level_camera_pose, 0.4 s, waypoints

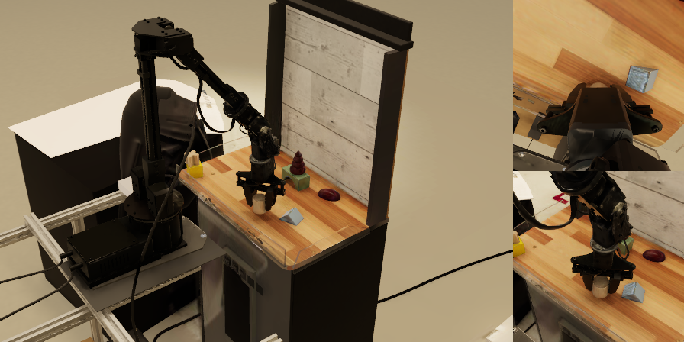R 8 741 1084, 3 100 1, 91 -2 -41, 28. Camera 775, 0 53 85, 100 0 0
R502685521503600501591498459028

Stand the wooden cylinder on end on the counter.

R500689521501600500592499461000
